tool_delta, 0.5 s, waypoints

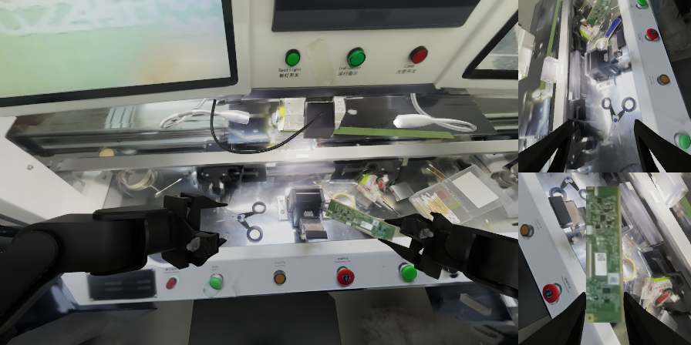R 264 468 131, -48 73 48, 41 -30 86, 38. L -70 403 129, 69 64 34, -4 49 -87, 61. Base. Camera 642, 0 87 50, 100 0 0

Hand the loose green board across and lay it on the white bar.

R622457558507516463489 L500500500500500500501 B500500500
